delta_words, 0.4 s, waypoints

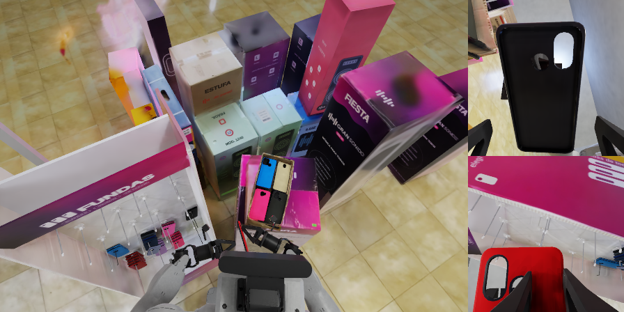R 42 1130 288, -88 -8 47, 6 96 26, 27. L -7 1122 225, 96 -8 26, 0 -96 -27, 89. Camera 1348, 0 87 49, 100 0 0

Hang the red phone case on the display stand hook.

R left 4 up 2 near 5 ccw 1 tipleft 2 close 11 L right 3 down 1 near 3 tipnear 1 cw 2 tipright 1
